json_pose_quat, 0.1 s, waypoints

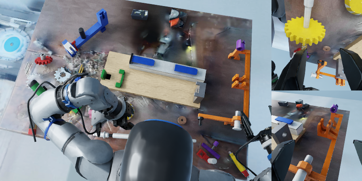R 231 -274 144, 89 37 -26, 38 -93 -2, 82. L 147 80 113, -5 -47 -88, 95 25 -18, 45. Camera -1 41 859, 31 6 -95, 19 -98 0
{"right": {"position": [0.231, -0.274, 0.144], "rotation": [0.124, -0.781, -0.145, -0.595], "gripper": 0.082}, "left": {"position": [0.147, 0.080, 0.113], "rotation": [0.123, 0.577, 0.781, -0.208], "gripper": 0.045}}

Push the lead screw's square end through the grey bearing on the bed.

{"right": {"position": [0.231, -0.274, 0.145]}, "left": {"position": [0.124, 0.073, 0.087], "rotation": [0.056, 0.647, 0.743, -0.159], "gripper": 0.044}}
